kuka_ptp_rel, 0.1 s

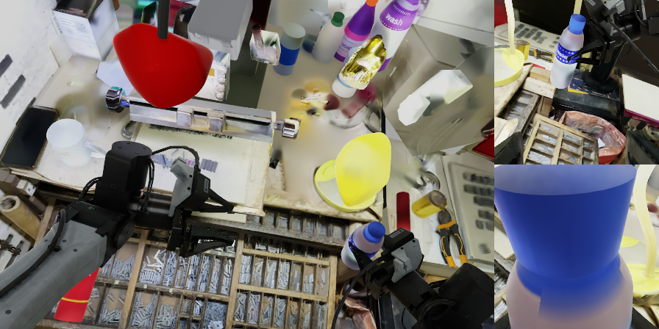R joints -15 91 42 12 -51 -40, 395 -204 135, 69 61 -38, 70 -69 16, 50. L joints 0 88 48 -1 74 23, 326 66 197, 20 -96 -18, -92 -25 30, 68. Camera 143 50 732, 50 2 -87, 26 -96 13

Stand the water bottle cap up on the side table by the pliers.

R: PTP_REL {A1 0.04, A2 1.15, A3 2.13, A4 -0.30, A5 2.34, A6 0.93}
R: GRIP(9.1)
L: PTP_REL {A1 0.33, A2 -0.49, A3 -1.27, A4 2.90, A5 -0.11, A6 -4.30}
L: GRIP(68.4)
